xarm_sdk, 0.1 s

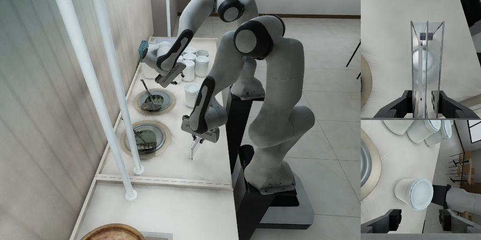R 415 -277 220, -65 -22 -73, -69 -24 68, 53. L 286 141 128, 7 14 -99, -91 42 0, 22. Camera 320 915 1031, 5 -71 -70, -100 -7 -1
right.set_servo_cartesian([415.3, -277.2, 220.2, 136.8, 0.3, -70.9])
right.set_gripper_position(575)
left.set_servo_cartesian([286.3, 141.1, 127.9, -179.8, 9.3, -115.0])
left.set_gripper_position(237)

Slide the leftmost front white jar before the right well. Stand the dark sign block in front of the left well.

right.set_servo_cartesian([415.3, -277.2, 220.2, 136.8, 0.4, -70.9])
right.set_gripper_position(570)
left.set_servo_cartesian([282.0, 101.2, 113.5, -180.6, 10.0, -116.9])
left.set_gripper_position(0)
